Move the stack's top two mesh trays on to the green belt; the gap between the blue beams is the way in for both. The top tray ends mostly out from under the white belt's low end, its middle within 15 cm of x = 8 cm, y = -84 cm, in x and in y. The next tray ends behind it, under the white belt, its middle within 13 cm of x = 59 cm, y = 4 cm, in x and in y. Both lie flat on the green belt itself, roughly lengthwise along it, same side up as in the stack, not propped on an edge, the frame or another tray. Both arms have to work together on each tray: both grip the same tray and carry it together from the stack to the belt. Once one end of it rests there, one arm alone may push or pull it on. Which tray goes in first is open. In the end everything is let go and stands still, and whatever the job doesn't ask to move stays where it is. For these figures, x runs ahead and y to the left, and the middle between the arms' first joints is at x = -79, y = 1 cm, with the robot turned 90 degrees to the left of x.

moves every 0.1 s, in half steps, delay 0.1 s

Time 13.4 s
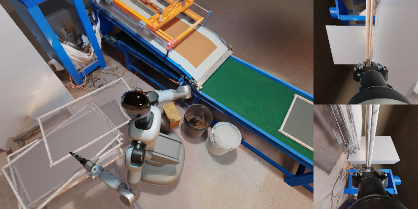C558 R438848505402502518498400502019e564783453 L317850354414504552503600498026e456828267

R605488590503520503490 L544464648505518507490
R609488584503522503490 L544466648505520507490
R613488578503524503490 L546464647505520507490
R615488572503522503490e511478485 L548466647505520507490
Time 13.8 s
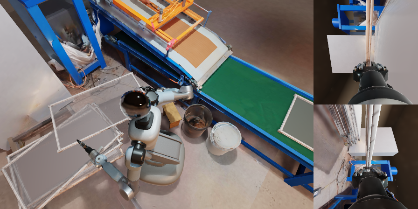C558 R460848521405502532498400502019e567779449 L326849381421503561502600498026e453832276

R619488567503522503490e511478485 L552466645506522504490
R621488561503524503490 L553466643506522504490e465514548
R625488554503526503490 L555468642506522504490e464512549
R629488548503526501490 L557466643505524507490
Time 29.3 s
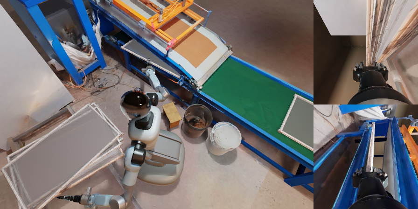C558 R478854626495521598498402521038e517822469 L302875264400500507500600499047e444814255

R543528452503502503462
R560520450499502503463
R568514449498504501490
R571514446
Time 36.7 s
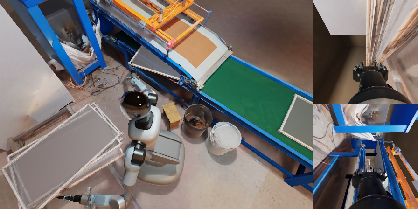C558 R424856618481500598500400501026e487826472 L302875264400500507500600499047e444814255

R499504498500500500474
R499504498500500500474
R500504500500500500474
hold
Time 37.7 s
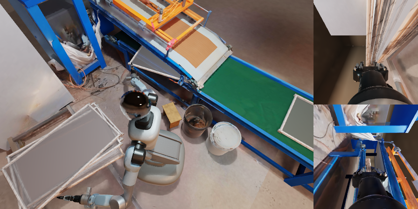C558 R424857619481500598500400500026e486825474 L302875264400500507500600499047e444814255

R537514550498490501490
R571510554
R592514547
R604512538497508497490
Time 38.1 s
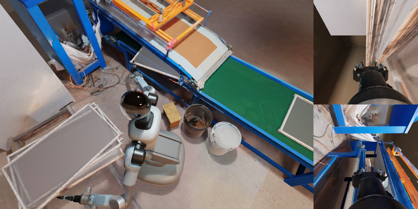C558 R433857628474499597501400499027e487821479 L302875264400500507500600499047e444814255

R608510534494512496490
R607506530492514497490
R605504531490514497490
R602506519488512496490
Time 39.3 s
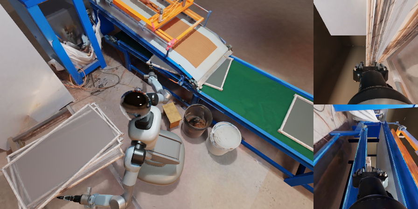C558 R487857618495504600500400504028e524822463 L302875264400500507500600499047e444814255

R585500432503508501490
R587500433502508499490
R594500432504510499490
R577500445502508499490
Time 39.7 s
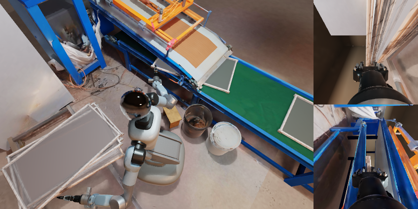C558 R502856604499501600500400501026e534823451 L302875264400500507500600499047e444814255

R560502461502506499490
R531502481
R519502493
R512502497
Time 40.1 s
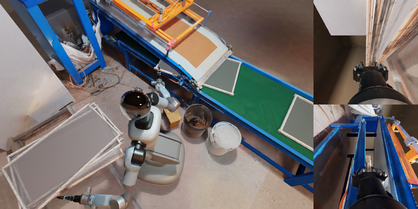C558 R508856599500500600500400500026e539823445 L302875264400500507500600499047e444814255

R510502498
R511502500
R511502500
R510502498
R510502498
R506500500
hold
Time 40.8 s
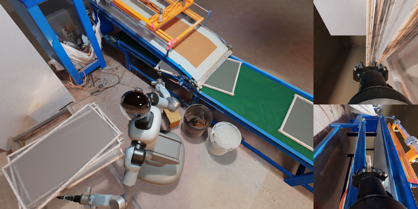C558 R509856599501500600500400500026e539823444 L302875264400500507500600499047e444814255

hold
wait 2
R502500499500500500528
R502500499500500500528
R496500501498500501523
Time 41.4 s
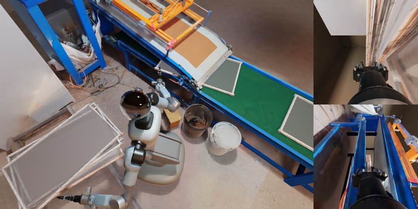C558 R511857599503500600499400500046e539823444 L302875264400500507500600499047e444814255

R486498501501498502508
R486492501
R490496502
R494498502
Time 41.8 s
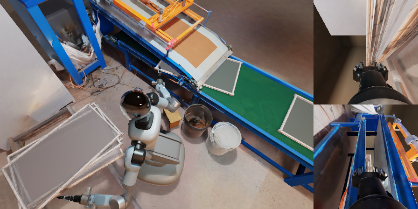C558 R510857599502500600500400500053e539823444 L302875264400500507500600499047e444814255

R496500501
hold
hold
R488500486
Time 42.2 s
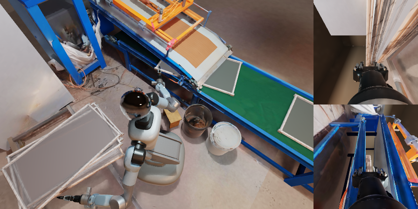C558 R510857599502500600500400500053e539824443 L302875264400500507500600499047e444814255

R476500473
R459502456499504509500
R451500447500506515500
R449496458503518540500
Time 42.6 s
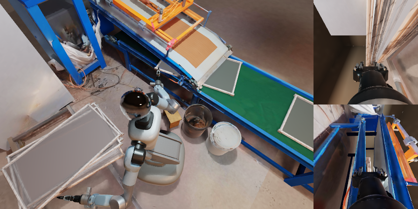C558 R503857591505501600505400500053e534828439 L302875264400500507500600499047e444814255

R464494475505530561500
R466492486506536573495
R473492487506538575495
R475494491510540574495
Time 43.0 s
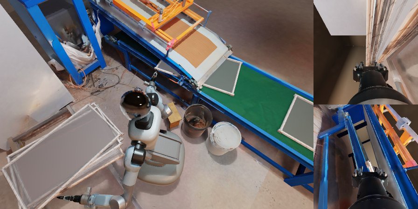C558 R497857587528505596550414490050e512838434 L302875264400500507500600499047e444814255

R479496496514542572500
R483502505524546566500
R486506512530550559500
R483518517532552558500e357464583
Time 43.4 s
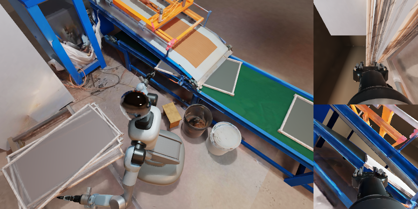C558 R494855588554508584575450457047e481840439 L302875264400500507500600499047e444814255

R487514520534552558500e379446600
R487516520529548551500
R488518518526544548500
R504516520515528533500
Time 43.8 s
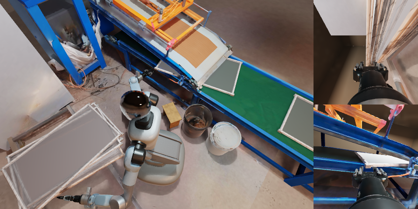C558 R493854592577515562564494423047e460831456 L302875264400500507500600499047e444814255

R519516520505514517500
R535514516500506506500
R536506520
R532504515
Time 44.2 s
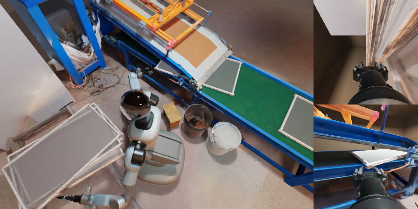C558 R498856597579519559559501420047e457824465 L302875264400500507500600499047e444814255

R526504511
R526506505
R534504504
R548500502
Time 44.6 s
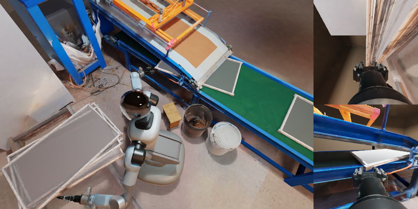C558 R503857598579519559560500420047e460825467 L302875264400500507500600499047e444814255

R562498503
R573496499
R580496496
R584496488500506500500
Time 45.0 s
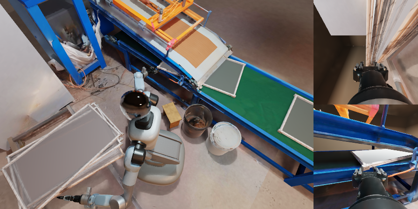C558 R514857599578519559560500420048e465827465 L302875264400500507500600499047e444814255

R590496481
R594496476
R595496473501506497500
R597496472501506497500
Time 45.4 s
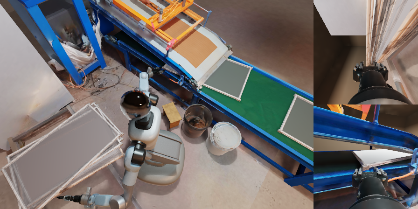C558 R530856596580519558559500419048e472831462 L302875264400500507500600499047e444814255

R595498473e552520479
R596498470502506499500e553518481
R598494471501508497500
R595494475501508497500
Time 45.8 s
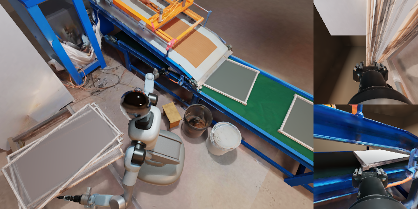C558 R548857591581519556557500418048e481834460 L302875264400500507500600499047e444814255

R594494476501508497500
R594496476502510499500
R596494477502510499500
R596494477499510498500
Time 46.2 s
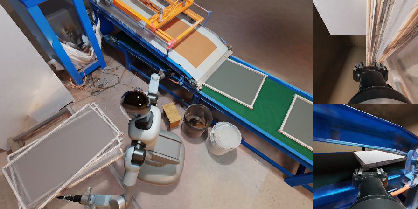C558 R565856587584518552552501415048e488834459 L302875264400500507500600499047e444814255

R594496477499510498500
R594498477500508500500
R594500476502508499500e550494502
R575498478501508497500
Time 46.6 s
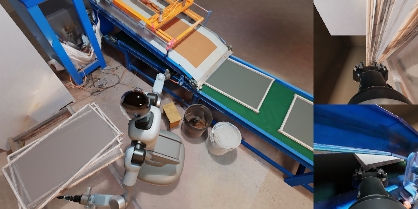C558 R582856584586517548548501412048e495833460 L302875264400500507500600499047e444814255

R558498483499506498500
R529502491
R516500491
R507502495
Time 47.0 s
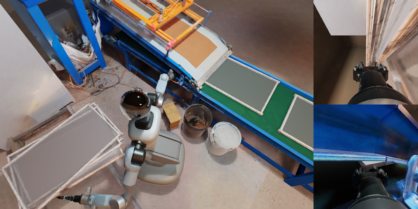C558 R589855583587517546547501412048e500833461 L302875264400500507500600499047e444814255

R507502495
R507502495
R507502495
R507502495
R505502496
hold
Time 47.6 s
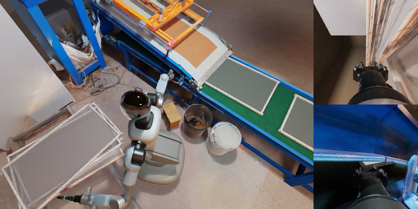C558 R589855582587517546546501411048e500833460 L302875264400500507500600499047e444814255

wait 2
R487500494
R470500490
R434498485500494500500
R404494487500488500500
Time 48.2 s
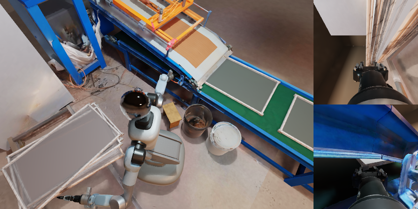C558 R585856579587517545546500411047e497835456 L302875264400500507500600499047e444814255

R385488481500482500500
R375480479503476501500
R370476466503464503500
R366472456501456502500
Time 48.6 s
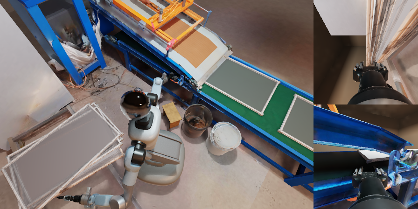C558 R561857573578519559560499420047e494841438 L302875264400500507500600499047e444814255

R371466446501452502500e529514351
R369462447503450503500e685474370
R397464457503460501500
R418470468499466492500
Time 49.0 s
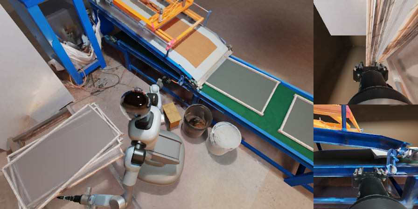C558 R539853562557522579581501442047e509841415 L302875264400500507500600499047e444814255

R445486485501480497500e583466486
R474492500502490499500e534484499
R487494505
R484494504
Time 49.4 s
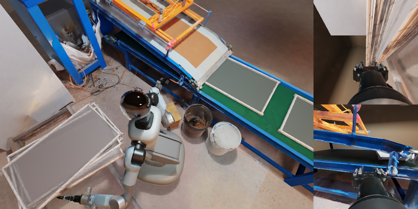C558 R534852559551521583585500448047e525835411 L302875264400500507500600499047e444814255

R486496503
R486496503
R490498502
R493498503
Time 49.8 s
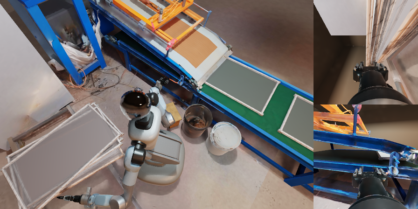C558 R533851560550521584586500449047e525835411 L302875264400500507500600499047e444814255

R496500501
hold
hold
hold
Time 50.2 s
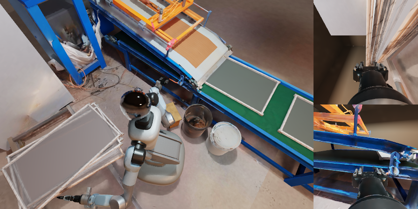C558 R532851560550521584586500449047e526835411 L302875264400500507500600499047e443814256

R478502504499494496500 L483500496
R458504508496486491500 L467500494
R421506517495470483500e565466523 L444496490498500501495
R394508521494458474500e589452540 L431498489498502501495
R375510516494452470500 L432496491
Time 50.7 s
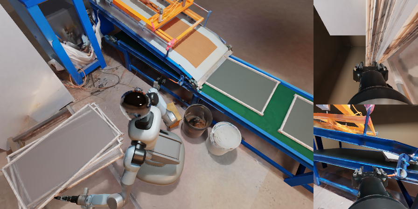C558 R516852563534518592594489467047e533831415 L292875264400500508500600499044e437816261

R368516510494452470500 L440498490
R367518501497454471500e562452564 L455500494
R369516496499454470500e561446577 L466500496
R372518487500452468500 L483498496499498498460
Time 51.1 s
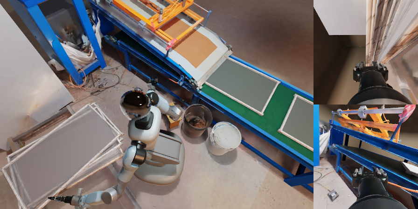C558 R487853564504515599595469501047e545823426 L282875263400500508500600499043e428817268

R371520478503454469500 L495498498500498500460
R374520471506456472500 L501496497500500500469
R374522466509456473500e513470566 L500498496500500500474
R378522458510456472500e509470565 L500498496500500500474
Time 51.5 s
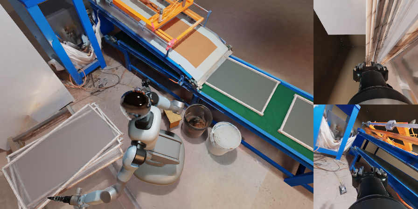C558 R459856559474513596582450529047e549816438 L282875263400501508501600499026e426817269

R379520451511454474500 L500498496500500500474
R385522443514456475500 L506498504500504500490
R387522439516456474500 L512498514500510500490
R387524429517456478500 L526500533500520500490
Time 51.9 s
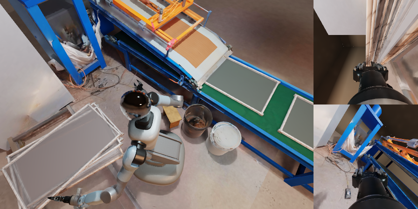C558 R433859547446511583558433546047e548811451 L283875264401501510501600499027e427817268

R392518425520456479500 L536504552502528499490
R400524417520456481500 L542506561502532499490
R403520414523456482500 L541506565500532500490
R411524406524456484500 L531504550500524500490
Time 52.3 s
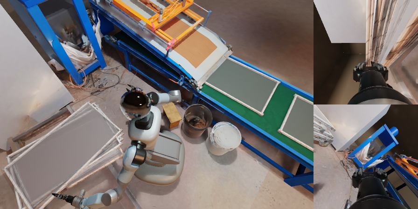C558 R411862529423508563532419549047e544809462 L291875274405501530500600499026e429815265

R415520400525456486500 L520504535500516500490
R424524395527456487500 L511502522500508500490
R428522391529454491500 L503502514
R440524388529454493500 L503502512
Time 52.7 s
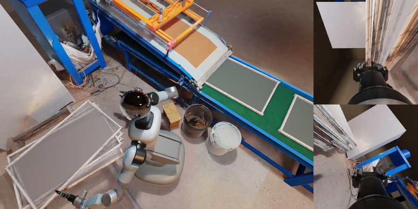C558 R394866505406505534509408538047e537808471 L293876276406501535500600499026e429815264

R448524385530454494500 L503502512
R461524380532452498500 L503502512
R469524379533452502500 L503502512
R476534391529458503500 L503502512
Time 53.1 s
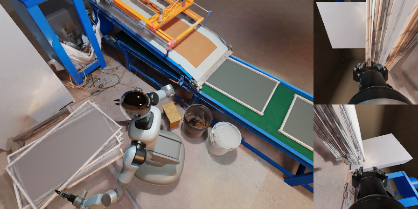C558 R385870479400502500498401516047e528809476 L293876277407501536500600499026e429815264

R478536403526462505500 L502502510
R483536440518476501500 L501502508
R484532472509488501500 L500502504
R494518490503494501500 L500502504
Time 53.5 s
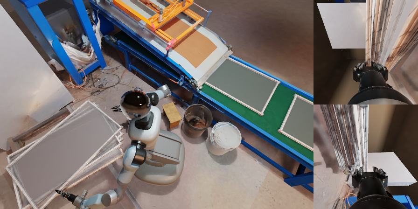C558 R381876464402501480499400502047e521813478 L293876277407501536500600499026e429815264

R498508501
R501502502
hold
hold
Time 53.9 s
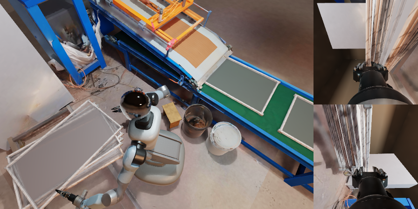C558 R380877464402501479499400502047e519815477 L293876278407501536500600499026e429815264

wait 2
R488502487500500500494
R476502473500500500494
R454498456500500500493
R441496448
R435492461
